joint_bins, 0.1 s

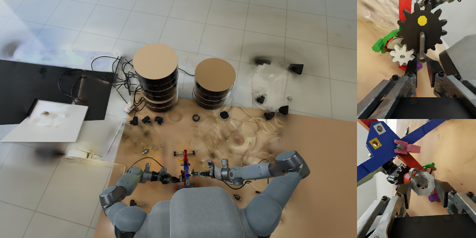R joints -2 43 -106 90 123 7 -29, 267 -56 132, 14 83 -54, 12 -56 -82, 42. L joints 43 -60 41 -39 -57 -13 79, 231 45 92, -18 -97 -16, -72 2 70, 16. Camera 66 52 1517, 40 -2 -92, -5 -100 0

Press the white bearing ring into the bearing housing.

126 128 129 127 129 130 126 0 128 128 128 128 128 128 128 0
